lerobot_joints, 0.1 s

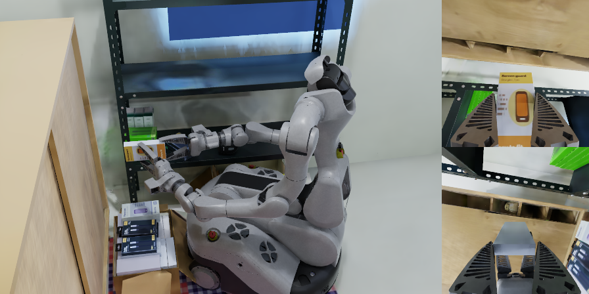R joints -77 -4 -10 -103 85 -29 -2, 599 57 593, 78 63 -3, 7 -14 -99, 101. L joints 70 -4 -16 -84 -86 43 -13, 668 111 590, 88 -45 14, -8 15 99, 92. Camera -219 1467 1710, 30 -77 -56, -93 -37 0
{"right_j1.pos": -77.5, "right_j2.pos": -4.1, "right_j3.pos": -9.8, "right_j4.pos": -103.0, "right_j5.pos": 85.3, "right_j6.pos": -29.2, "right_j7.pos": -2.4, "right_grip.pos": 84, "left_j1.pos": 70.2, "left_j2.pos": -4.5, "left_j3.pos": -16.0, "left_j4.pos": -84.0, "left_j5.pos": -86.4, "left_j6.pos": 43.1, "left_j7.pos": -13.0, "left_grip.pos": 77}

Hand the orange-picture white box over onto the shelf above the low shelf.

{"right_j1.pos": -77.6, "right_j2.pos": -4.1, "right_j3.pos": -9.9, "right_j4.pos": -103.1, "right_j5.pos": 85.2, "right_j6.pos": -29.0, "right_j7.pos": -2.4, "right_grip.pos": 52, "left_j1.pos": 70.2, "left_j2.pos": -4.5, "left_j3.pos": -16.0, "left_j4.pos": -84.0, "left_j5.pos": -86.4, "left_j6.pos": 43.1, "left_j7.pos": -13.0, "left_grip.pos": 56}
